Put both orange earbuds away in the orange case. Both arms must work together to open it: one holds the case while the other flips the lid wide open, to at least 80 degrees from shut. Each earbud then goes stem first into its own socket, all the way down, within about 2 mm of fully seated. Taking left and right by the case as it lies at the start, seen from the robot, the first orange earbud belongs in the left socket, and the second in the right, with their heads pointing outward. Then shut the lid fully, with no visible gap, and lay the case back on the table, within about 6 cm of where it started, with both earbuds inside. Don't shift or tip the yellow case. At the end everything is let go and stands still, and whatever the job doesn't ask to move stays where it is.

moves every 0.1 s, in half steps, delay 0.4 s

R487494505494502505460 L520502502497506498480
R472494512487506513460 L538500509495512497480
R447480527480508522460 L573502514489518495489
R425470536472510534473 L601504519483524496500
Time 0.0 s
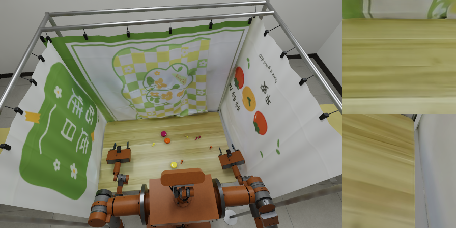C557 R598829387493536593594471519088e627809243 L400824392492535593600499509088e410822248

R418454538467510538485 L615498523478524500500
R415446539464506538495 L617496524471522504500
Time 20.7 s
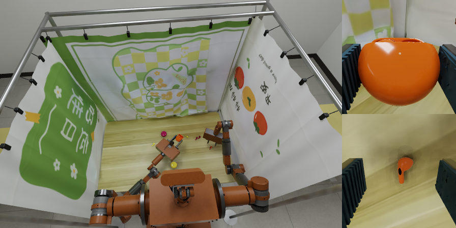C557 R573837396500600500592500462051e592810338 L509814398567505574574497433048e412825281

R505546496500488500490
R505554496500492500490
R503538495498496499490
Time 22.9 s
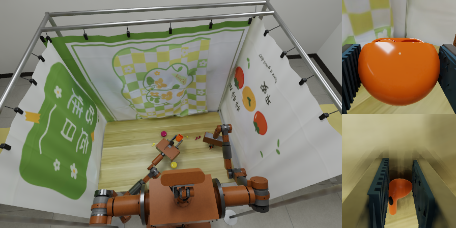C557 R574848395500600499595500469016e595814333 L509814398567505574574497433048e412825281

R412420529517518492500
R402426530517520490500
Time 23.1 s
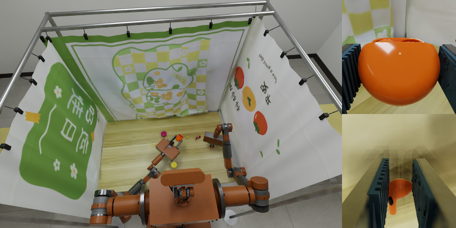C557 R572839396501600501594499467016e592811337 L509814398567505574574497433048e412825281

R400430529517520490500
R397432526517518490500
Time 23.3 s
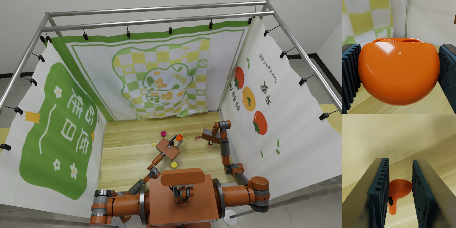C557 R566832398504600505593498462016e587808341 L509814398567505574574497433048e412825281

R397434526515518489500
R398436522513518487500
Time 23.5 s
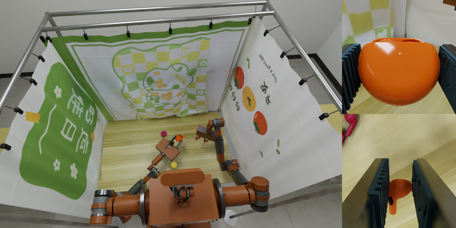C557 R553821402510599513588498453016e576803345 L509814398567505574574497433048e412825281

R399440516515518486500
R416468498511512491500
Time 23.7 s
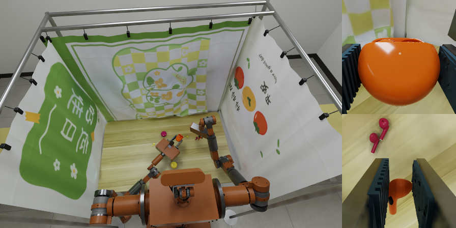C557 R546816404514598516585497447016e568798348 L509814398567505574574497433048e412825281

R433494481505506496500
R460506484
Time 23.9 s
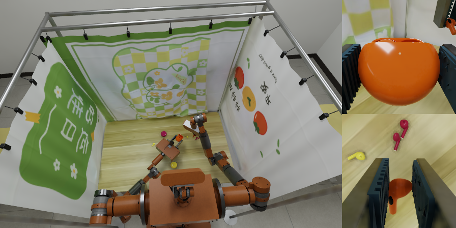C557 R535810407520596520580495441016e558791350 L509814398567505574574497433048e412825281

R480510491e480502484
R487512494
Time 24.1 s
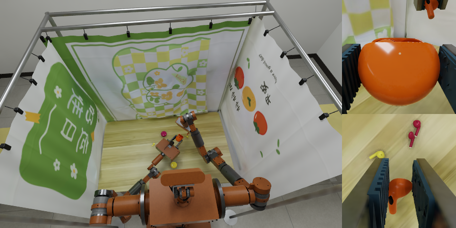C557 R524805407525594524577496437016e551786350 L509814398567505574574497433048e412825281

R486512493
R493506495
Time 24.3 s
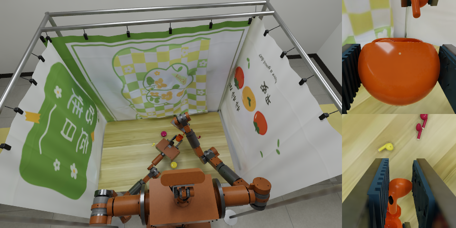C557 R520806405526594523576495436016e547785348 L509814398567505574574497433048e412825281

hold
hold
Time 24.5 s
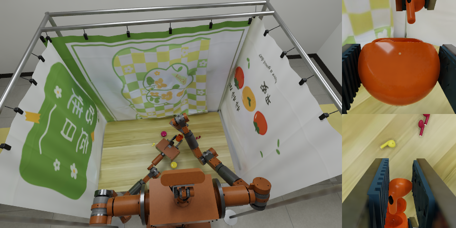C557 R520807405527593524576495435016e545785347 L509814398567505574574497433048e412825281

hold
R494506498
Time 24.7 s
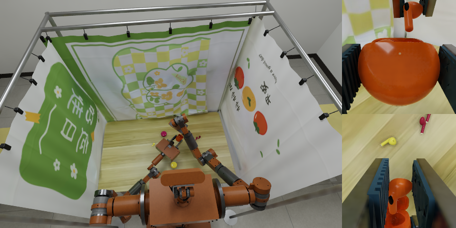C557 R519808405527593524576495435016e545786346 L509814398567505574574497433048e412825281

R488512496
R489514495
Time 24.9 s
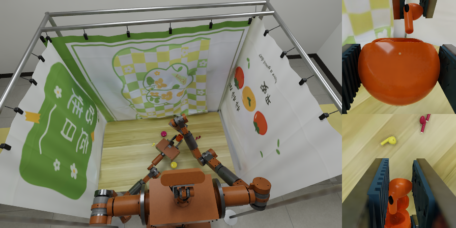C557 R519808404527593524576495435016e545786346 L509814398567505574574497433048e412825281

R491512492
R493510493
R495510494
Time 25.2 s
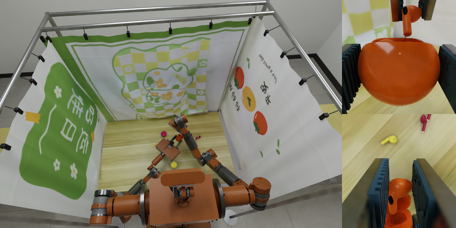C557 R518809404526594524576495435016e544786345 L509814398567505574574497433048e412825281

R495504494
R494500491
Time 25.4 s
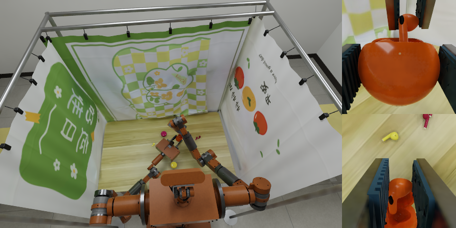C557 R516810403526594523576495435016e544786344 L509814398567505574574497433048e412825281

R493498493e505498506
R495496494e506498509
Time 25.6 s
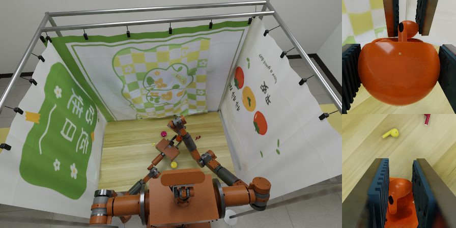C557 R516811403526594523576495435016e544787344 L509814398567505574574497433048e412825281

R498496496
R498500496
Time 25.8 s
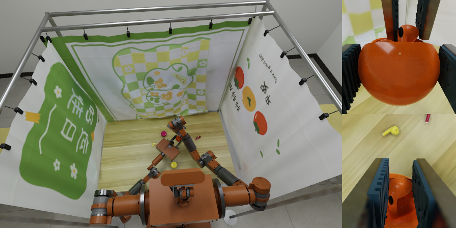C557 R515811402526594524576495435016e544787343 L509814398567505574574497433048e412825281

hold
hold
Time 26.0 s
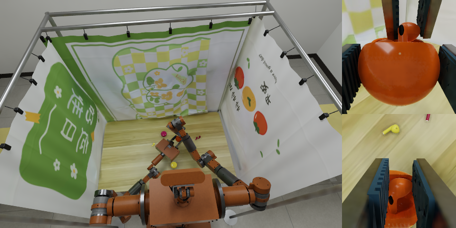C557 R515811401526593524576495435016e544787344 L508815397567506574574497433048e412825281

hold
hold
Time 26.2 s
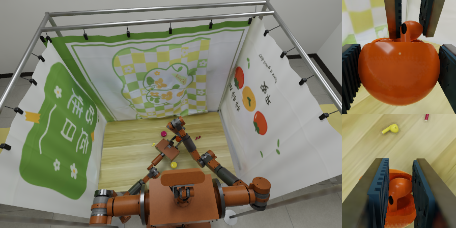C557 R514811401527593524576495435016e544787344 L508815397567506574574497433048e412825281

R503500499501500498514
R507500497501500498505
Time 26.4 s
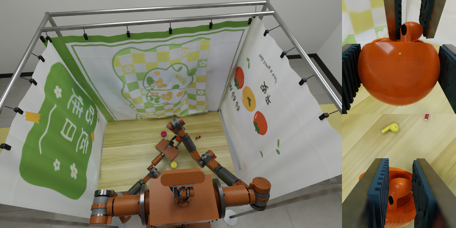C557 R514811401527593524576495435016e544787344 L508815397567506574574497433048e412825281

R506500499
hold
hold
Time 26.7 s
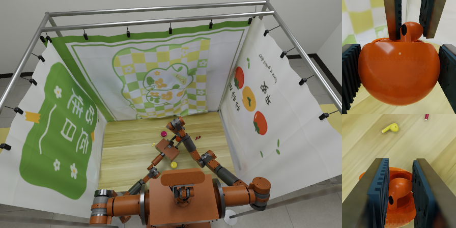C557 R514811401527593524576495435022e544787344 L508815397567506574574497433048e412825281

hold
R501498503
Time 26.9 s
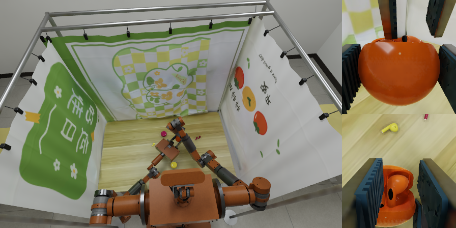C557 R514811400527593524576495435022e544787344 L508815397567506574574497433048e412825281

R504496505
R509490508
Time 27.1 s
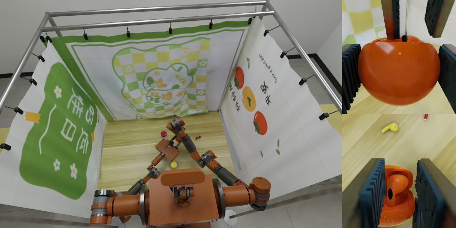C557 R515811401527593524576495435022e544787344 L508815397567506574574497433048e412825281

R511486512
R500498522499500504495
R491512528499498509495
R492514512498498506491
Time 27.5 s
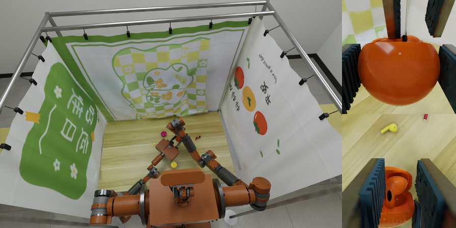C557 R515811401527593524576495435022e544787344 L508815397567506574574497433048e412825281

R493512495499500502493
R492508490
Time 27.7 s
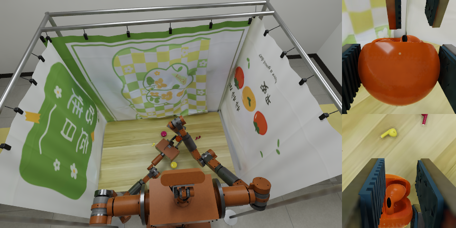C557 R515810404525594524576496435019e545786345 L508815397567506574574497433048e412825281

R494504491
R492502490
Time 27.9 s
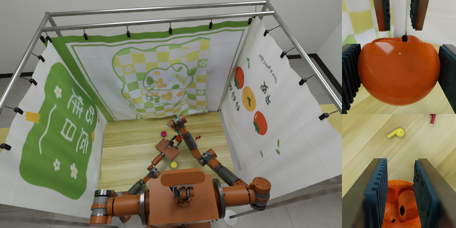C557 R515811405523594524576498436013e545786346 L508815397567506574574497433048e412825281

R492502490
R491500492e505502503
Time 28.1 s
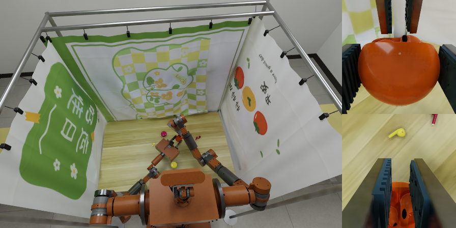C557 R514812404523594523577497436013e545787345 L508815397567506574574497433048e412825281

R491500492e507500505
R498500496
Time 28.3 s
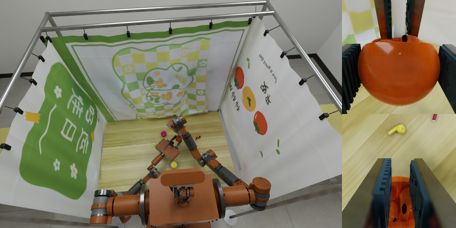C557 R514812404523594524576497436013e545787345 L508815397567506574574497433048e412825281

hold
R505494506
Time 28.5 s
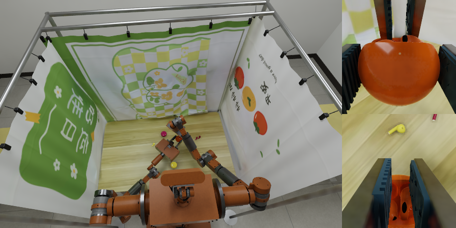C557 R513812403523594524577498436013e544787345 L508815398567506574574497433048e412825281

R511486512
R519492522484500513500
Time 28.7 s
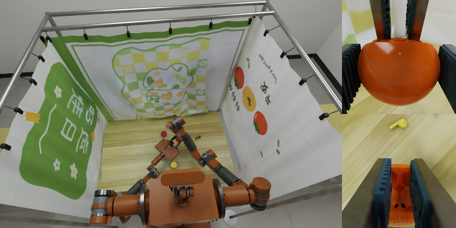C557 R512812402523594524577498436013e545787345 L508815398567506574574497433048e412825281

R527496535468500529500
R520496524480502518500
R507498507
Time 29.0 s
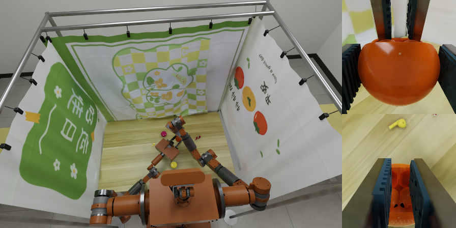C557 R513811403521596521577498436013e546785347 L508815398567506574574497433048e412825281

hold
hold
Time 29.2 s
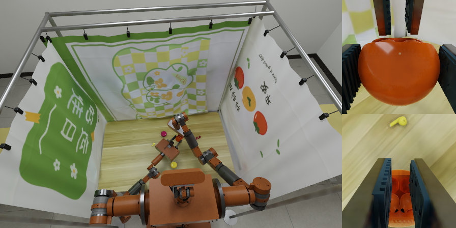C557 R515811406512599512577498436013e548784350 L508815398567506574574497433048e412825281

hold
R502514501500500500495
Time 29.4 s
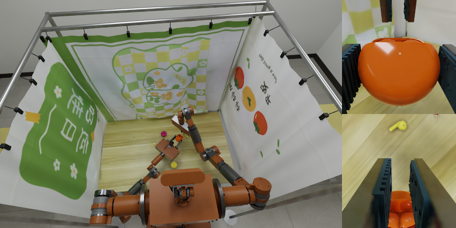C557 R517810408511599510576498435013e549782352 L508815398567506574574497433048e412825281

R503528502500500500495
R504532501500500500495
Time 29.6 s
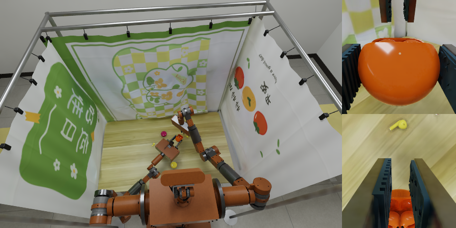C557 R517810408511599510576498435013e549782352 L508815398567506574574497433048e412825281

R503530499500500500495
R499528497
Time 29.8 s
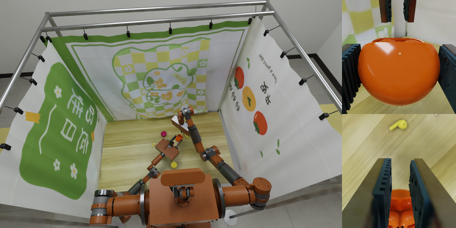C557 R517812408511599510576498435007e549783351 L508815398567506574574497433048e412825281

R496526495
R494514491
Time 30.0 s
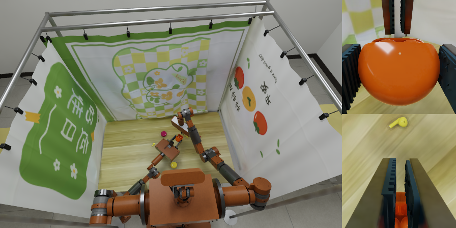C557 R517815408511599510576498436001e549785350 L508815398567506574574497433048e412825281

R492504487498500499505
R494492491
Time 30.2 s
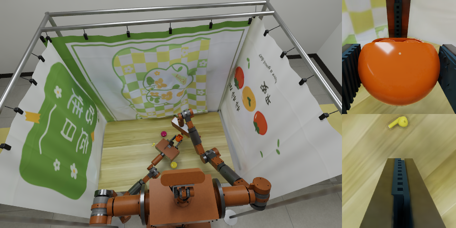C557 R517818408511599510577498436000e550786349 L508815398567506574574497433048e412825281

R495484497
R496482499
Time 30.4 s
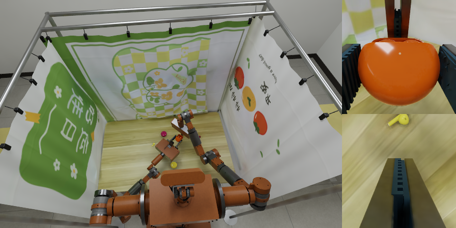C557 R516820407511599510577498436000e550787348 L508815398567506574574497433048e412825281

R497482498
R496482495
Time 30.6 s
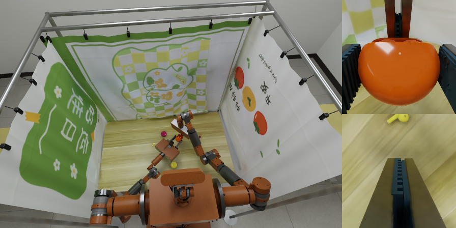C557 R516820406512599510577497436000e550787348 L508815398567506574574497433048e412825281

R493482495
R492484494
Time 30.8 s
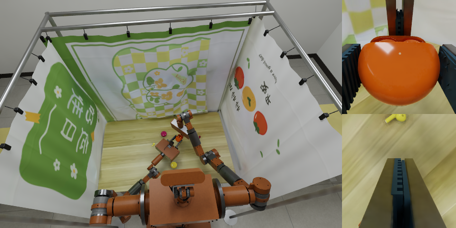C557 R516817406512599510577497436000e549786349 L508815398567506574574497433048e412825281

R493486493
R493490493
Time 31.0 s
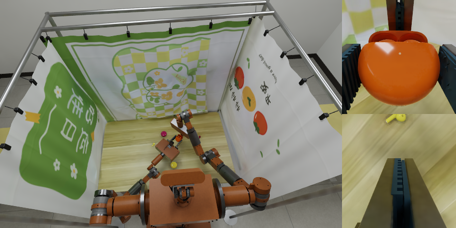C557 R516816405512599510577497436000e549785349 L508815398567506574574497433048e412825281

R493492493
R495492494
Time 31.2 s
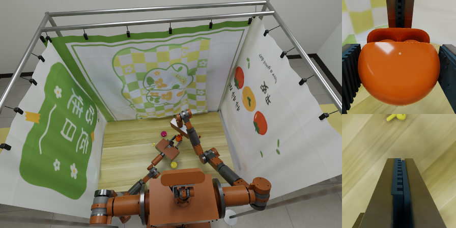C557 R515814405512599510577497436000e548785349 L508815398567506574574497433048e412825281

R496494495
R497498498
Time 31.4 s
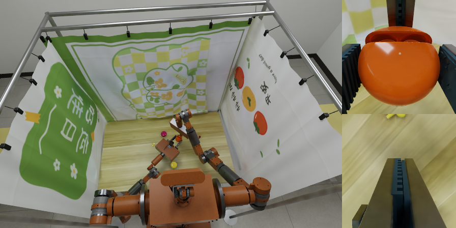C557 R514813404512599509577497436000e547784349 L508815398567506574574497433048e412825281

hold
R504496505
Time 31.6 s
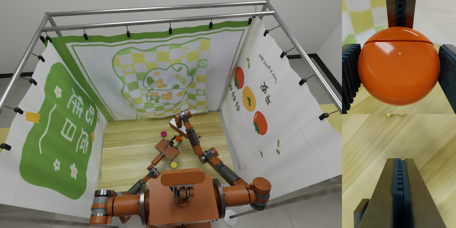C557 R514813403512599509577497436000e547784349 L508815398567506574574497433048e412825281

R509492511
R511490512
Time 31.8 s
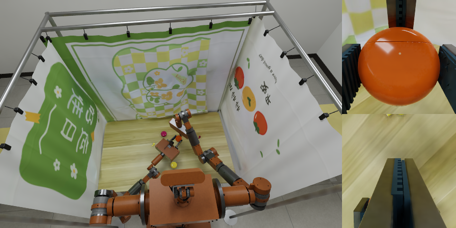C557 R514812403512599510576497436000e547784349 L508815398567506574574497433048e412825281

R510488514
R506492509
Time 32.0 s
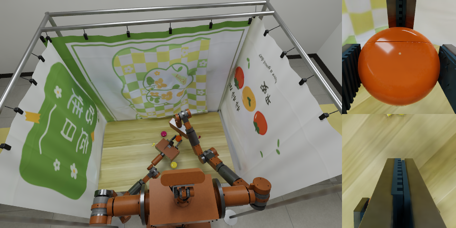C557 R513812403512599510576497436000e547784349 L508814398567505574574497433048e412825281

R503498502
hold
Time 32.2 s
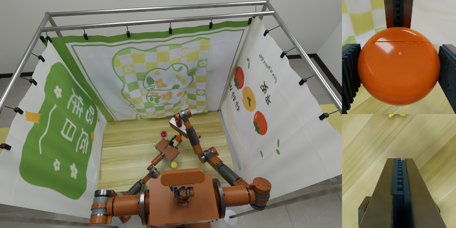C557 R514810404511599510576498436000e547783350 L508814398567505574574497433048e412825281

hold
hold
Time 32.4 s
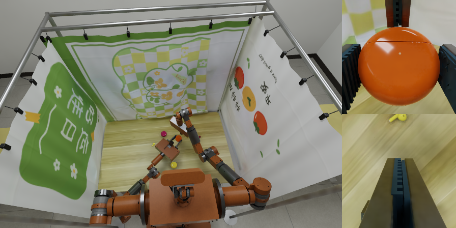C557 R515809406511599510576498435000e547782351 L508814398567505574574497433048e412825281

hold
R505486506
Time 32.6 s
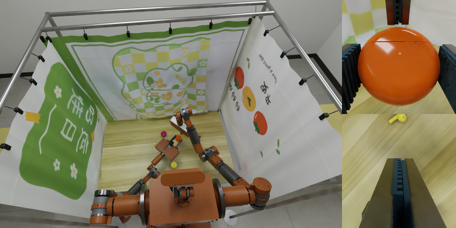C557 R515809406512599510576497436000e548782352 L508814398567505574574497433048e412825281

R514472512500498500500
R546476515502486501500 L489512505494492505490
R574484512502474501500 L478522511486484510490
R592494510500470500540 L460534519474470516490
R603504505500466500540 L444548525463460523490
